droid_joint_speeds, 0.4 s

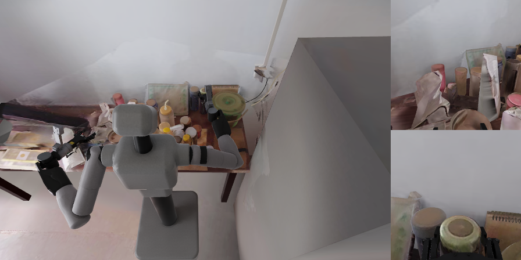R joints 19 46 -20 -97 50 17 -10, 634 -285 219, 98 16 -14, 16 -99 0, 62. L joints 50 18 -69 -122 -41 21 -66, 262 421 227, 89 -38 -26, -39 -92 2, 70. Camera -480 -213 1179, 62 0 -78, 0 -100 0

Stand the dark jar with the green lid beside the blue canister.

[-0.02, -0.01, -0.01, 0.02, -0.02, -0.04, 0.01, 0.29, 0.00, 0.00, 0.00, 0.00, 0.00, 0.00, 0.00, 0.00]
